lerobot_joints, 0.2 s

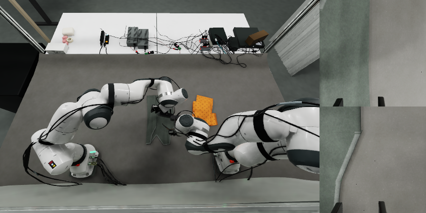R joints 30 -3 41 -158 5 154 69, 122 -153 93, 0 0 -100, 0 -100 0, 40. L joints -47 53 -25 -73 31 89 102, 313 17 80, -1 56 -83, -1 83 56, 39. Camera -63 -5 1060, 39 -2 -92, -2 -100 2
{"right_j1.pos": 30.2, "right_j2.pos": -3.5, "right_j3.pos": 41.5, "right_j4.pos": -157.7, "right_j5.pos": 5.1, "right_j6.pos": 154.2, "right_j7.pos": 68.6, "right_grip.pos": 45, "left_j1.pos": -47.3, "left_j2.pos": 52.7, "left_j3.pos": -25.0, "left_j4.pos": -73.4, "left_j5.pos": 30.7, "left_j6.pos": 88.6, "left_j7.pos": 101.9, "left_grip.pos": 44}

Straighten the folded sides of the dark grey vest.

{"right_j1.pos": 30.2, "right_j2.pos": -3.5, "right_j3.pos": 41.5, "right_j4.pos": -157.7, "right_j5.pos": 5.1, "right_j6.pos": 154.2, "right_j7.pos": 68.6, "right_grip.pos": 45, "left_j1.pos": -47.3, "left_j2.pos": 52.7, "left_j3.pos": -25.0, "left_j4.pos": -73.4, "left_j5.pos": 30.7, "left_j6.pos": 88.6, "left_j7.pos": 101.7, "left_grip.pos": 45}
